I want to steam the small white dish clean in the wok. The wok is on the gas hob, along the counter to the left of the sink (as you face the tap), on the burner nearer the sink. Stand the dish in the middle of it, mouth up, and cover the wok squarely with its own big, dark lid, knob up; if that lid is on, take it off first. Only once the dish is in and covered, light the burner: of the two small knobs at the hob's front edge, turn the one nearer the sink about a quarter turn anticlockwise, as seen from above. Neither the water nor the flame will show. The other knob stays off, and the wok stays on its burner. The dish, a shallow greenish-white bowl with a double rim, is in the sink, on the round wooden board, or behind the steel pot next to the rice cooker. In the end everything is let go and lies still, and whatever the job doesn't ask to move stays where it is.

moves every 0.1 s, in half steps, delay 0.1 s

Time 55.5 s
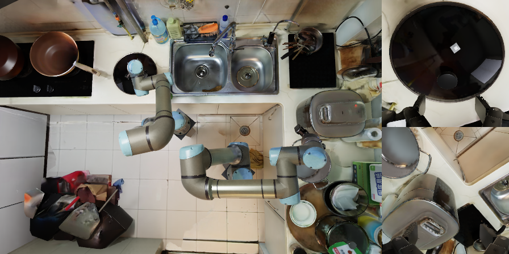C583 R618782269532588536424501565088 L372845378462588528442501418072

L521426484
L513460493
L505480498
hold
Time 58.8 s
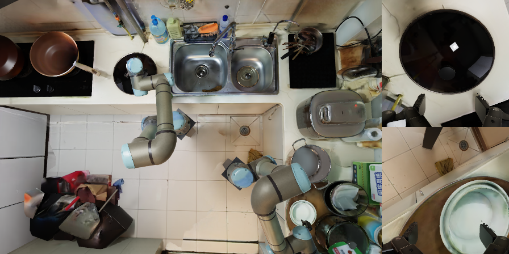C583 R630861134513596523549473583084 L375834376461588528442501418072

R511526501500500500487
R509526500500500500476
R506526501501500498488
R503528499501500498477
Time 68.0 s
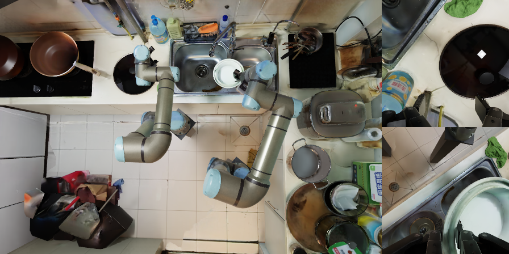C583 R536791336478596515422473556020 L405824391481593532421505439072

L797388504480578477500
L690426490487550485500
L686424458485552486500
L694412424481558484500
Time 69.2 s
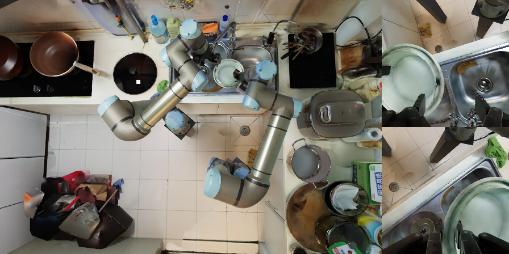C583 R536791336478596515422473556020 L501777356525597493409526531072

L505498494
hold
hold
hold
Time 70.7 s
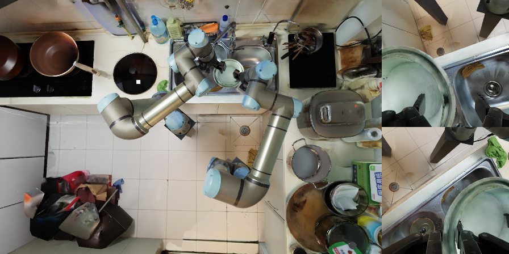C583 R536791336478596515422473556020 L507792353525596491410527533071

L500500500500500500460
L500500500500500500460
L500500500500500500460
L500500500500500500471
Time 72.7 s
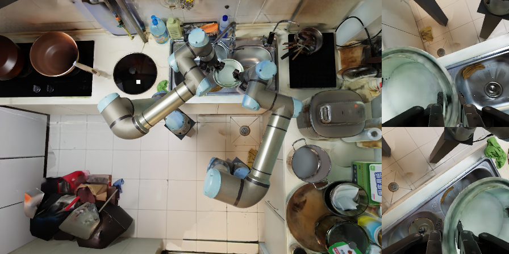C583 R535791336478596515422473556020 L507792353525596490410527533021

R503502499501500498524
R504502497501500498524
R502500496500500500515
hold
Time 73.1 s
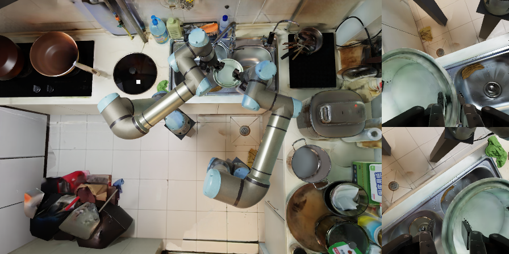C583 R536791337478596516421473556041 L507792353525596490410527533021

hold
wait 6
R507474495
R514448489
R530416479500500500505
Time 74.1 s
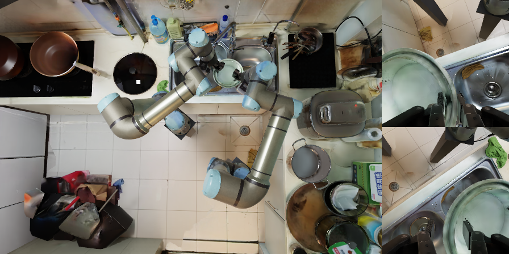C583 R537789336478596516421473556044 L507792353525596490410527533020

R539408470500500500505
R557404457500500500520
R568408449500500500516
R575414443500500500530
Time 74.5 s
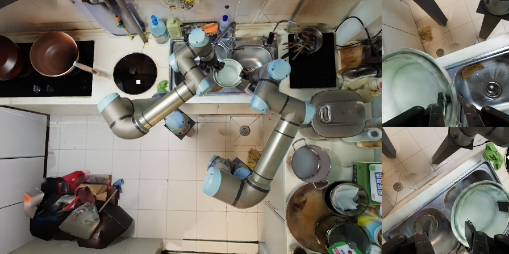C583 R545773330478596515422473556056 L507792353525596490410527533020

R575418443500500500518
R564434452501500498522
R554444458501500498510
R529470477501500498507
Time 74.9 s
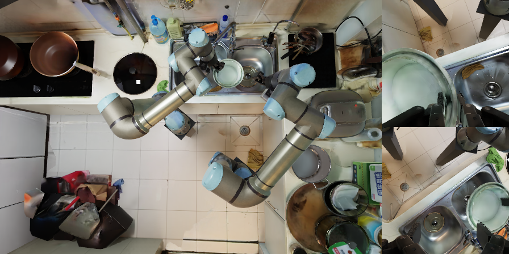C583 R557759320478596515421473556084 L507792353525596490410527533020

R513484491
hold
hold
hold
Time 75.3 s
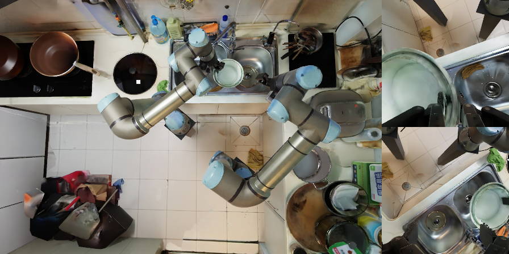C583 R560756318478596516421473556087 L507792353525596490410527533020

hold
L497500505500498500490
L488502516500492500490
L471504532501486498490
L451504549503478499490
L431506562502470501490
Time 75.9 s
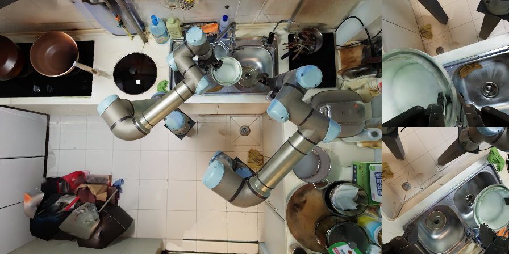C583 R560756318479596515421474556087 L503793357526596492408527528020

L413506573500462500490
L395510577500456500490
L376510579500452500490
L358512575500448500490
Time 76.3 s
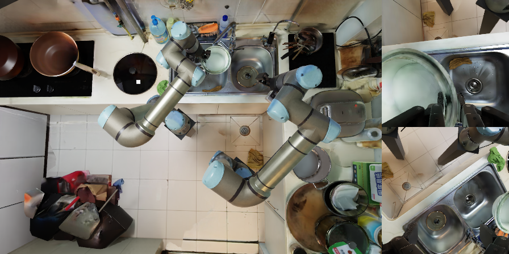C583 R560756318479596516421474556087 L487794370527596498404527505020

L342512567500444500490
L328514555501442498490
L317514541500440500490
L307514525500438500490
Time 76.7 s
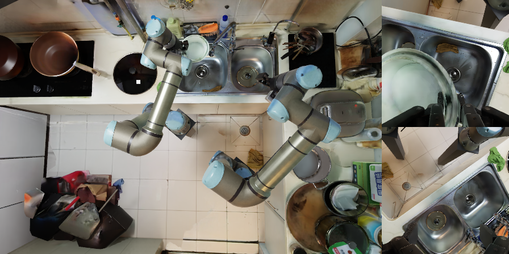C583 R560756318479596516421474556087 L458797381526596508408527471020

L304514503500438500490
L304514485502438501490
L309514466502440501490
L318514452500442500490
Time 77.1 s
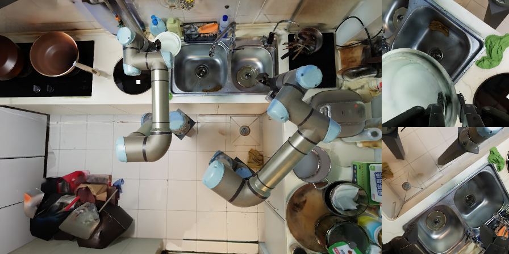C583 R560756318479596516421474556087 L422799382521596517426527438020

L332514439500446500490
L350512430500450500490
L366510424500454500490
L384510424500458500490
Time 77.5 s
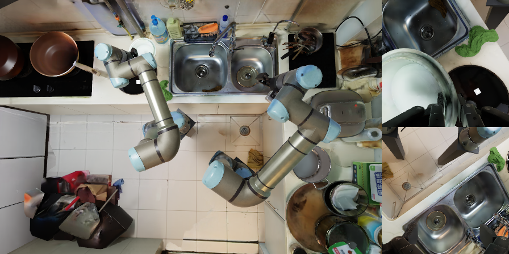C583 R560756318479596516421474556087 L392802370514596523451527417020

L405510431500464500490
L427506439502470501490
L445504453500478500490
L468502471500488500490
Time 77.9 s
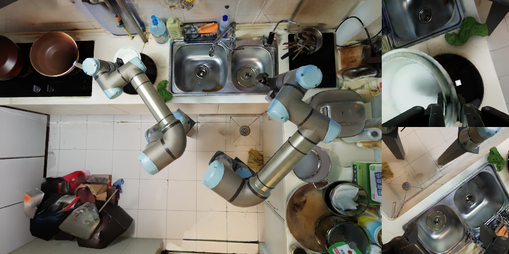C583 R560756318479596516421474556087 L375803358508596525471527408020

L487500487
hold
hold
hold
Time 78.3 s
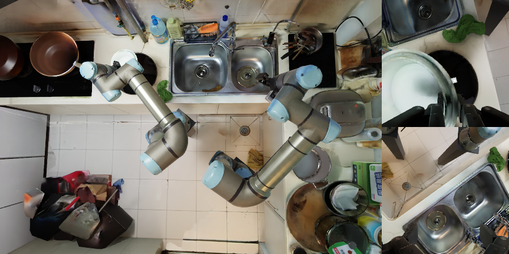C583 R560756318479596516421474556087 L373803355507596526475527407020

hold
L496496504500498500490
L479488516500494500490
L452476534500488500490
L421466552499484502490
L395458568499478502490
L371458581499474502490
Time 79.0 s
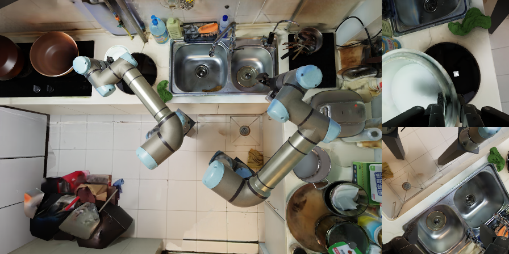C583 R560756318479596516421474556087 L366800360506596526480527406020

L349464588500468500490
L328476591498466499490
L310490591500464500490
L299506586500464500490
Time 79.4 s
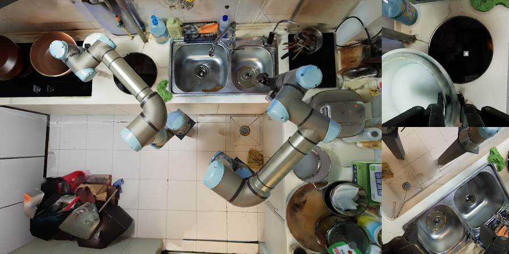C583 R560756318479596516421474556087 L335793378500597526500526403020

L292526578500462500490
L287542569500460500490
L290562554498460499490
L299576541500462500490
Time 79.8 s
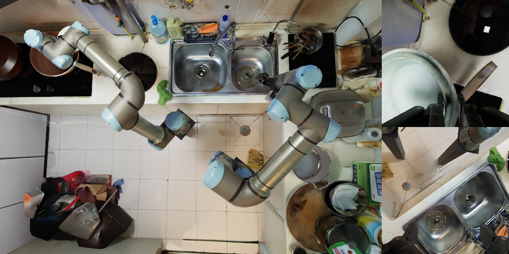C583 R560756318479596516421474556087 L302796390494597525521526406020

L313588526500464500490
L331594512500468500490
L351592504500470500490
L375586496500474500490
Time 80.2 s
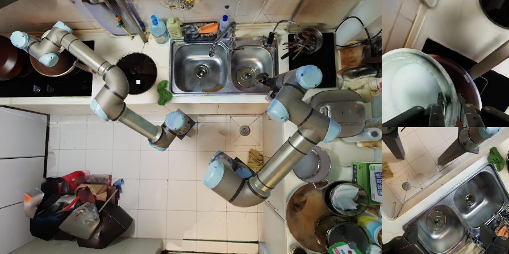C583 R560756318479596516421474556087 L264812396488597523544526414020

L402576491502478501490
L427560490500484500490
L456540494500490500490
L481518497
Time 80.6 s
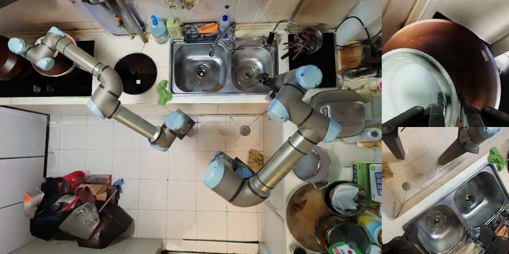C583 R560756318479596516421474556087 L247825395485596522554527420020

L496508498
L500504500
hold
hold
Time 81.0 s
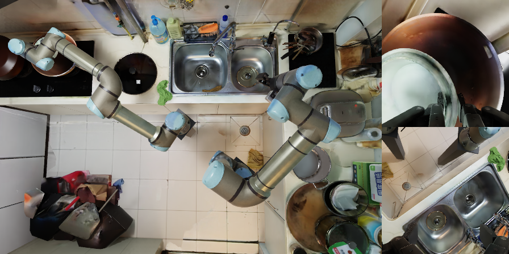C583 R560756318479596516421474556087 L246827395485596522555526421020

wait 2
L496536503
L491616504498500499490
L495686502496500498490
L501678498495502497490
L505598498
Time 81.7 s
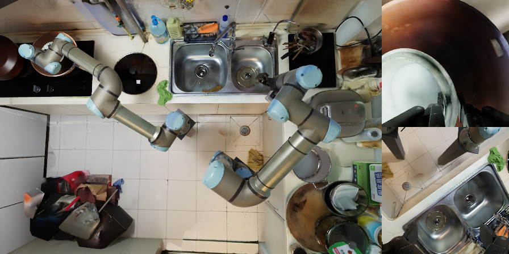C583 R560756318479596516421474556087 L245848395485597521556525421020

L502528501
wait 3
L500504500
L500506500
L500506500
L500508500
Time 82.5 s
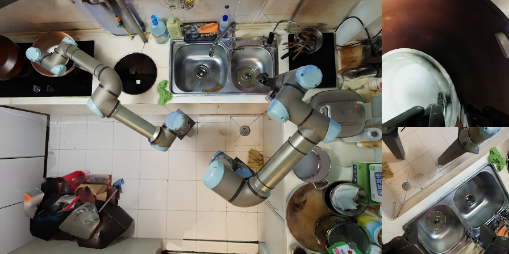C583 R560756318479596516421474556087 L245855395486597520555524420020

L500508500
L501508498
L501508498
L501506498
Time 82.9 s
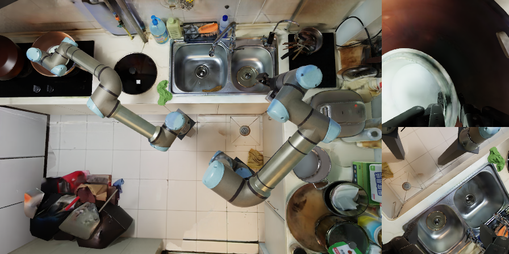C583 R560756318479596516421474556087 L245857395486597520555524420020

L500502500
L500504500
L500506500
L500506500
L500508500
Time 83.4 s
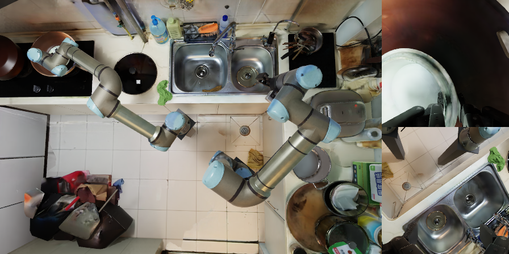C583 R560756318479596516421474556087 L245858395486597520555524420020

L500508500
L500508500
L500506500
L500506500
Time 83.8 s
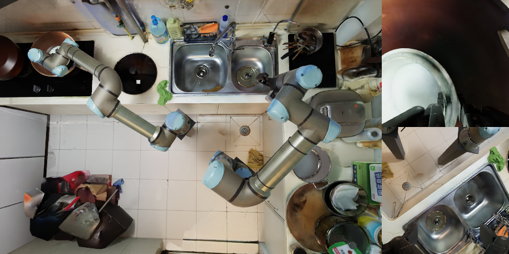C583 R560756318479596516421474556087 L245859395486597520555524420020

L501508498
L501510498
L501510498
L500510500
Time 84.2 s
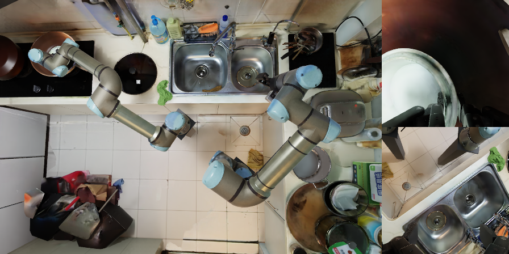C583 R560756318479596516421474556087 L245859395486597520555524420020

L501510498
L501510498
L500500500
L500500500
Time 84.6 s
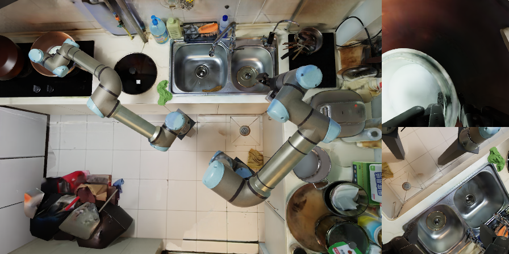C583 R560756318479596516421474556087 L245860395486597520555524420021

hold
hold
hold
L500502500500500500518
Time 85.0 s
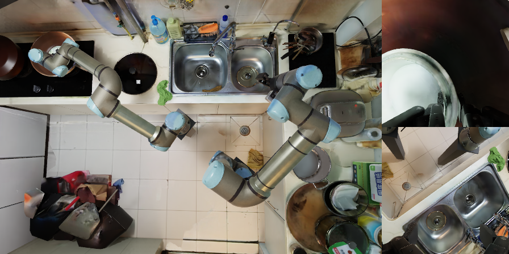C583 R560756318479596516421474556087 L245860395486597520555524420020

L501502498500500500518
L501502498500500500518
L500500500500500500509
hold
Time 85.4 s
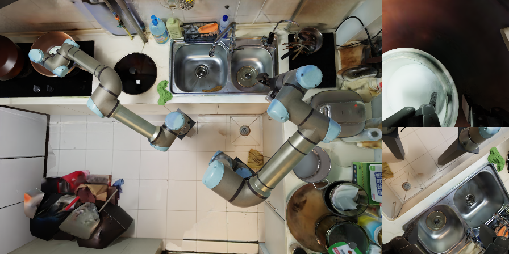C583 R560756318479596516421474556087 L245860395486597520555524420038

hold
hold
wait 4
L504474496
L509448491
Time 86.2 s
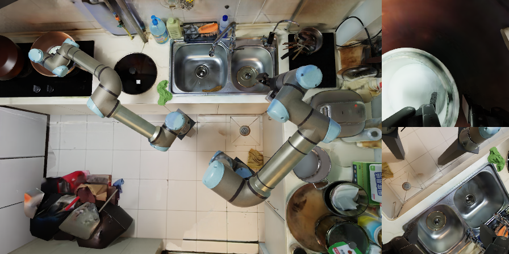C583 R560756318479596516421474556087 L245860395486597520555524420038

L520412487
L528394485
L545388482502500501518
L557390484502500501518
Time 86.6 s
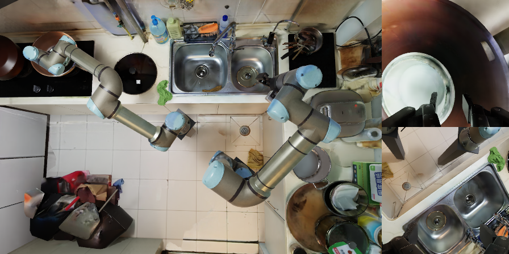C583 R560756318479596516421474556087 L249846393486597520555524420039

L566394484500500500532
L570398485500500500519
L561416486500500500522
L553428488502500501510
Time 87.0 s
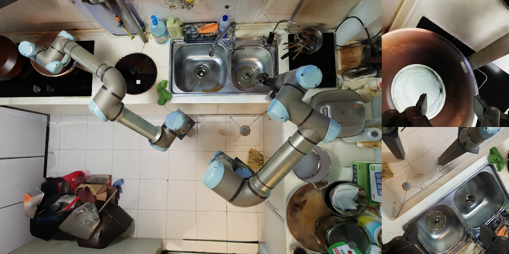C583 R560756318479596516421474556087 L259829390486597520555524420068

L528458494499500502507
L513480497
hold
hold
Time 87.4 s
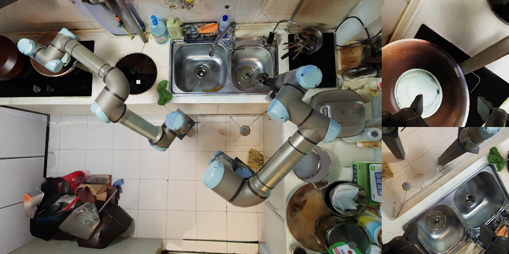C583 R560756318479596516421474556087 L265821389486597519555524420078

hold
L505500503
L514504512499504502500
L533510523498512504500
L549512536496518507500
L570520544495524511500
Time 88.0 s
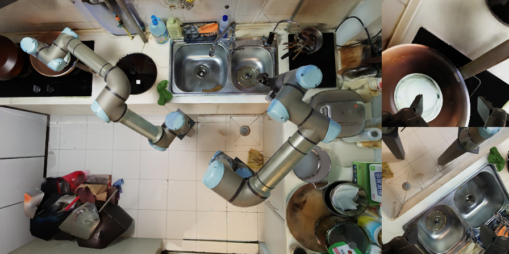C583 R560756318479596516421474556087 L269822391485597519551524417078

L585526549494528513500
L603532549493534514500
L616536546493536514500
L629540542490540515500
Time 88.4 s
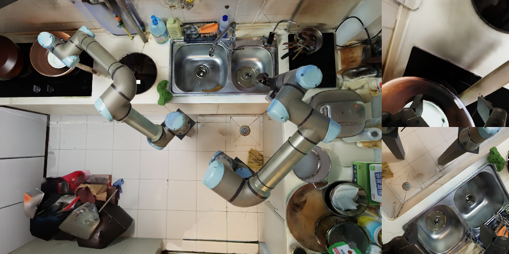C583 R560756318479596516421474556087 L285828400481597518533524409078

L638546533489542517500
L646548521490544520500
L650552508492544521500
L652552495492544521500
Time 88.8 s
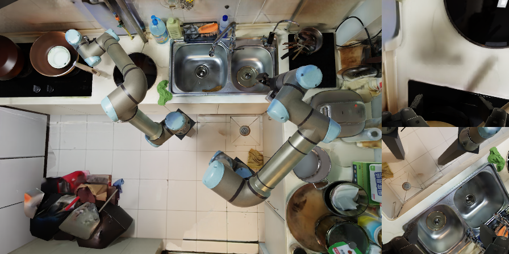C583 R560756318479596516421474556087 L310837405476595518505520402078

L650556481490544520500
L644556466490542520500
L634554455493542519500
L624550448493540519500
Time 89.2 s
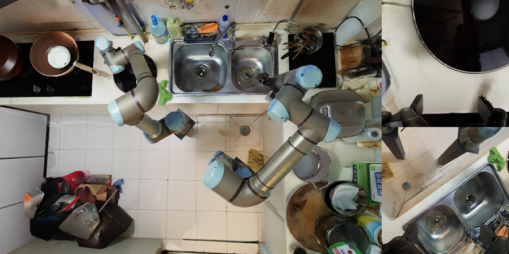C583 R560756318479596516421474556087 L337847401469593520476513404078

L611548443494538517500
L596544441494534517500
L581540440496530513500
L568532444496524513500
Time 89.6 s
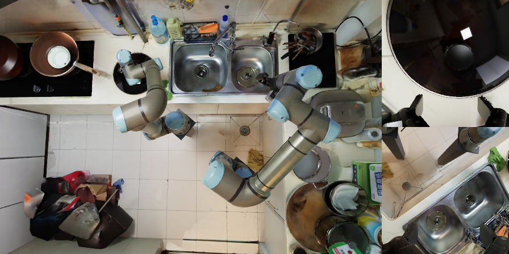C583 R560756318479596516421474556087 L357856391464590524454505412078

L550526453497520510500
L536518464498516508500
L520512478500510504500
L509504491
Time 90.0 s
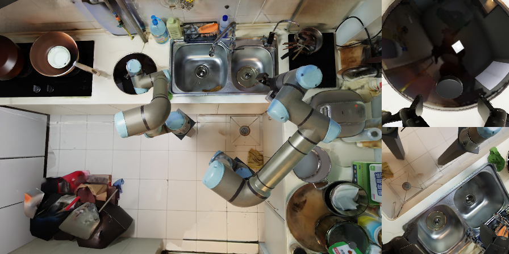C583 R560756318479596516421474556087 L366861383462589527443501418078

L503500499
hold
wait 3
L497508501500500500494
L495514502498500499494
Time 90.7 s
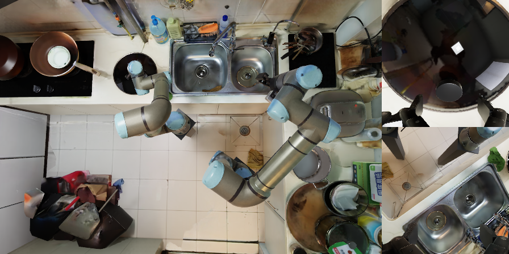C583 R560756318479596515421474556087 L366861382462588528442500418078

L492524503498500499494
L491526504
L490528506
L490528506
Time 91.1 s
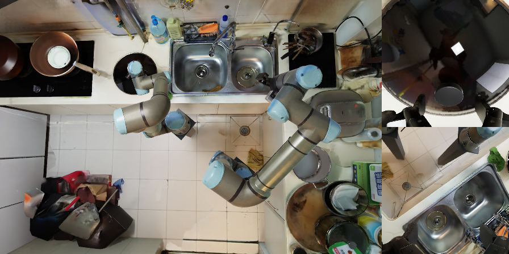C583 R560756318479596515421474556087 L365864383462588527442500418072

L490526506
L489526508
L490520506
L490518506
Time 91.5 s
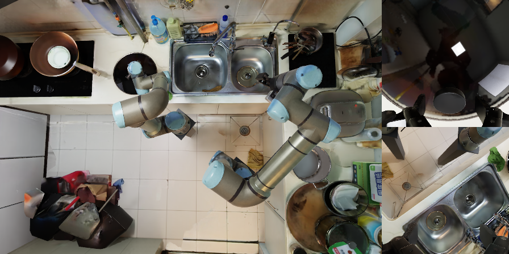C583 R560756318479596515421474556087 L364869384462588527442500418072

L494512504
L494510504
L496506503
L498504504
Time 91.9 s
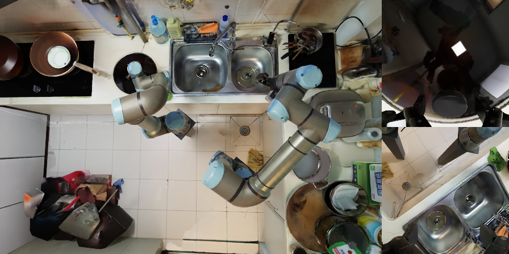C583 R560756318479596515421474556087 L362872385462588527442500418072

L499500502500500500460
L499500502500500500460
L500500500500500500460
L499500502500500500460
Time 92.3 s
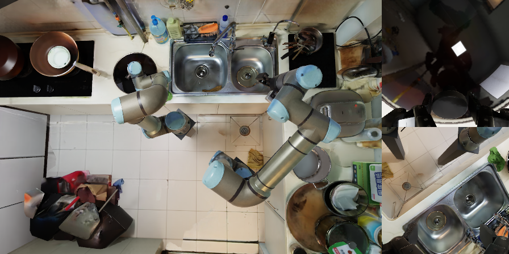C583 R560756318479596515421474556087 L362872385462589527442500418052

L500500500500500500460
L500500500500500500460
L500500500500500500460
hold
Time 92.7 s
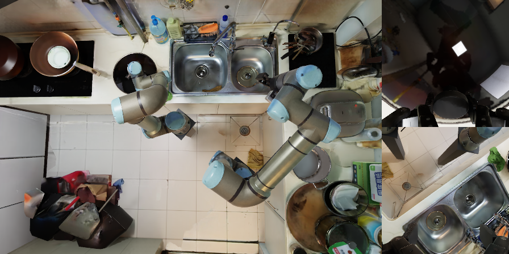C583 R560756318479596515421474556087 L362872385462589527442500418048

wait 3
L501484498
L503468499
L506436496
L511416496
L516392490
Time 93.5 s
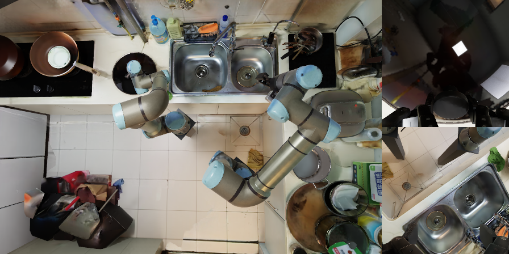C583 R560756318479596515421474556087 L363868384462589526442499418048

L520380487
L516370486
L513368487
L505370485
